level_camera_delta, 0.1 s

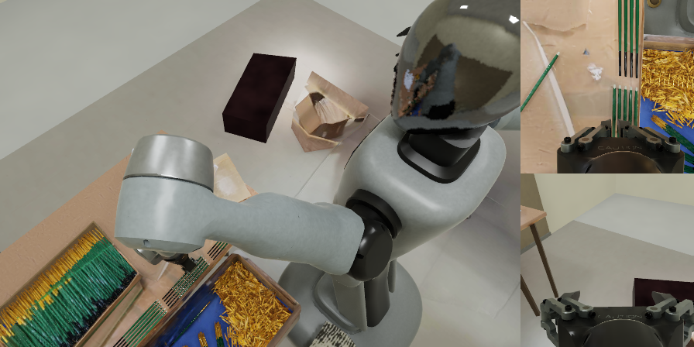R 461 751 957, -79 57 20, 24 -1 97, 101. L -200 931 253, 1 100 1, 79 0 -62, 11. Camera 1163, 0 86 52, 100 0 0

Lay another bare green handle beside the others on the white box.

L498503500500500501499
